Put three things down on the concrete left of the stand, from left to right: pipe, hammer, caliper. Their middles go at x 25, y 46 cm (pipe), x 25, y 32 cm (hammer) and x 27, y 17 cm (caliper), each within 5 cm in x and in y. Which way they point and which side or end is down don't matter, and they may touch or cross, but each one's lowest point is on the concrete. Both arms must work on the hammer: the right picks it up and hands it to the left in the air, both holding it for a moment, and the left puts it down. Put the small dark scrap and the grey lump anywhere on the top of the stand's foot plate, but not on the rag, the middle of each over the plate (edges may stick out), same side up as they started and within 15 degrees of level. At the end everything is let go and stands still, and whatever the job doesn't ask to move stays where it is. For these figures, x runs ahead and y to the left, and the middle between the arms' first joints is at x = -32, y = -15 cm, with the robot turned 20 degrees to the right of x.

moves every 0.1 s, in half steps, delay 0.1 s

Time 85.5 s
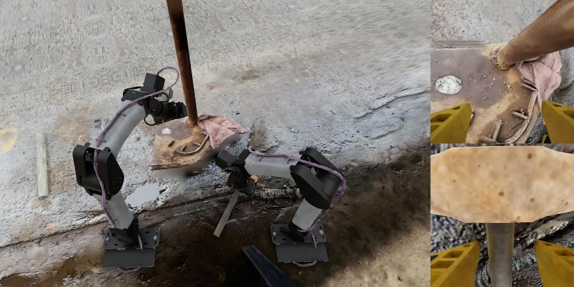C557 R526727340504600508590500456056 L456678395529585543594466503070

R495502507
R496502504
hold
hold
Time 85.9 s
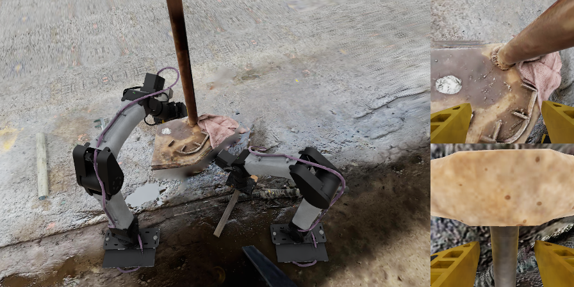C557 R525728341503600509590501456056 L456678395529585543594466503070

hold
hold
R500500500500500500460
R500500500500500500460
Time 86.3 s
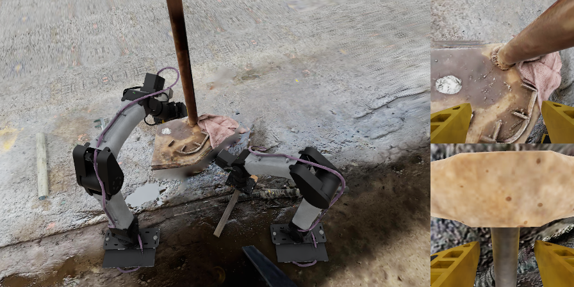C557 R525728341503600509589501455046 L456678395529585543594466503070

R500500500500500500463
R502500498500500500478
R502500498500500500478
R502500498500500500478
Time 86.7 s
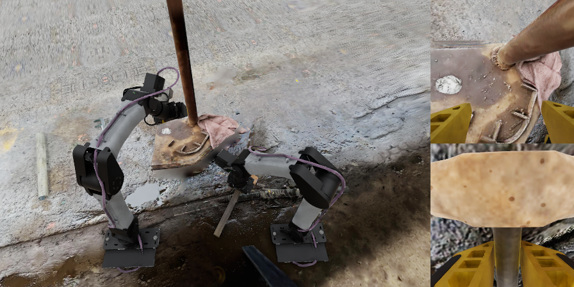C557 R525728342503600509589502455023 L456678395529585543594466503070

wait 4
R502492498
R502486498
R500468496
R500450496
R495428494498500502490
R490406497497500506490
R469392508498500520490
R446384520502500536490
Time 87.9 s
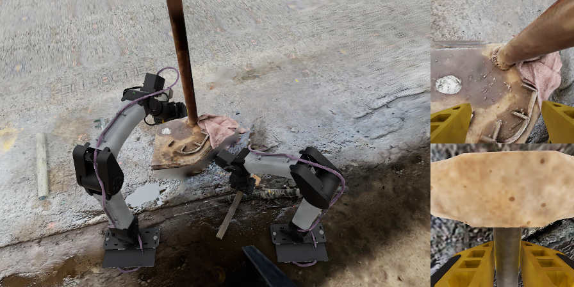C557 R527725339508600504589495455023 L456678395529585543594466503070

R431386534504500552490
R424390537501498558490
R420394539501494564490 L504496498504500498500
R410390543502490572490 L507492495505498493500
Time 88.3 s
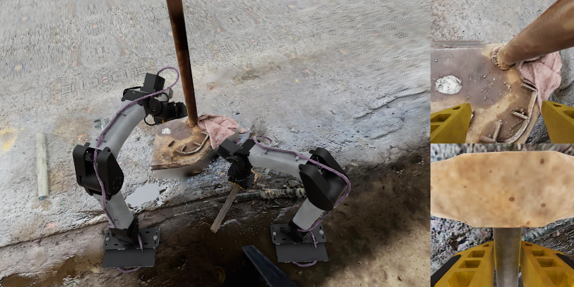C557 R523718342494600500588505452023 L456678395529585543594466503070

R403378547507486580490 L515484488509496487500
R410384543512486569490 L513486488507496487500
R403370547519486574490 L518474482510496483500
R412378540519486564490 L515470488511498487500
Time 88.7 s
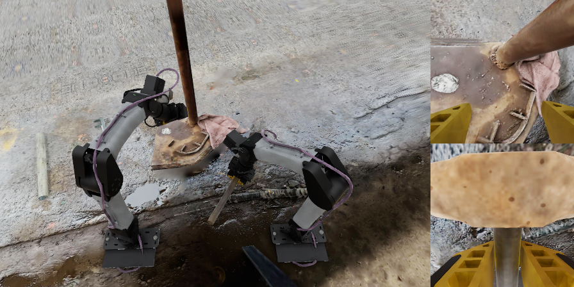C557 R519715345477597494586517451023 L457678394531584544593463505070

R409362545520484572490 L520466480514496480500
R418368542521486564490 L516472484512496484500
R422374537523488560490 L513478486509498487500
R414358544526486569490 L519470488512496483500
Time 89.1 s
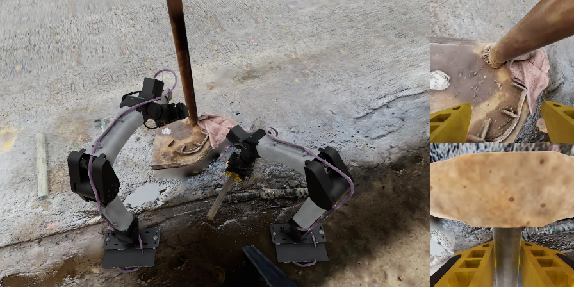C557 R516712347467594492584526452023 L459676392535581547590457506070

R418362540524486566490 L515476488510498485500
R422368537523488562490 L513480486509498489500
R425372533526488555490 L509478493509500491500
R427376529526488551490 L506484495507500495500
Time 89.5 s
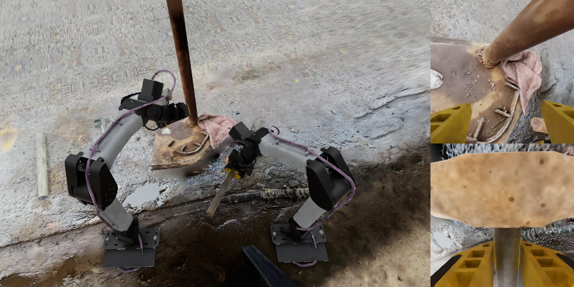C557 R514710349460591492582532453023 L461674392538578550588453506070

R429378528524488552490 L505490493506500495500
R422352539528484565490 L514478480508498485500
R424358539527486563490 L514478482508498485500
R427352545528484571490 L523466475511496477500
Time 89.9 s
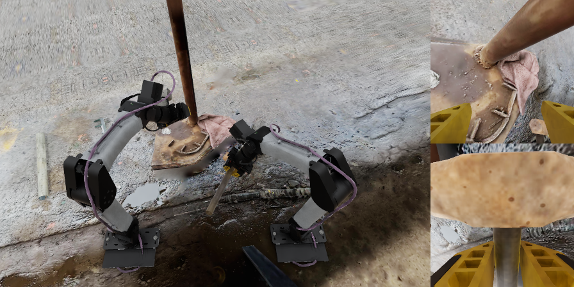C557 R512705350453588494580540455023 L461674390540576551586450506070

R435356544527480573490 L530458476517494470500
R441354543525476576490 L534460466516494462500
R444368535526478566490 L526464479513496470500
R442350535532476571490 L524458481514496466500
